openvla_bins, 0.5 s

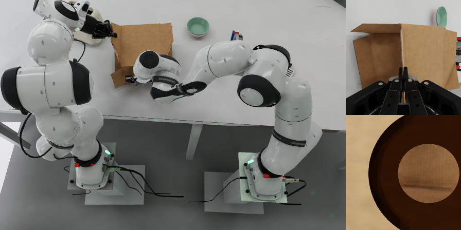R -176 -156 1275, -28 12 95, 96 0 28, 0. L -271 -367 1207, 66 12 74, 74 -27 -61, 4. Camera 1129, 1 -41 -91

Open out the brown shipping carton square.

154 139 78 144 111 94 1 128 128 128 128 128 128 1
